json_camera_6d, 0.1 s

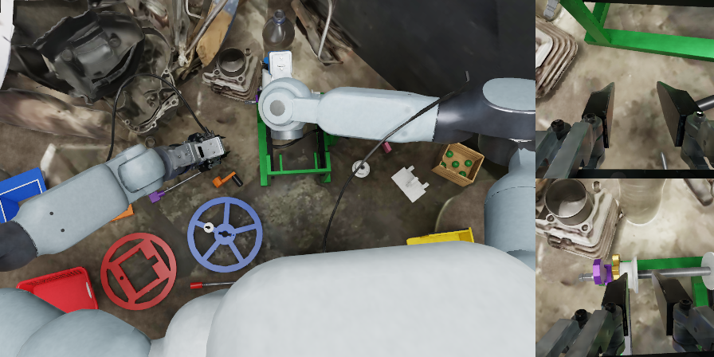R 21 -210 1035, -3 -27 96, 100 -6 2, 21. L -109 -85 1100, 49 -24 84, 33 94 8, 35. Camera 1194, 0 -22 -98
{"right": {"position": [0.021, -0.210, 1.035], "rotation": [-0.051, -0.961, -0.271, 0.998, -0.058, 0.016], "gripper": 0.021}, "left": {"position": [-0.109, -0.085, 1.100], "rotation": [0.809, -0.238, -0.538, 0.327, 0.942, 0.075], "gripper": 0.035}}

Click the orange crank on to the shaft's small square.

{"right": {"position": [0.020, -0.209, 1.035], "rotation": [-0.053, -0.961, -0.270, 0.998, -0.060, 0.017], "gripper": 0.022}, "left": {"position": [-0.116, -0.058, 1.114], "rotation": [0.797, -0.361, -0.484, 0.411, 0.912, -0.003], "gripper": 0.034}}
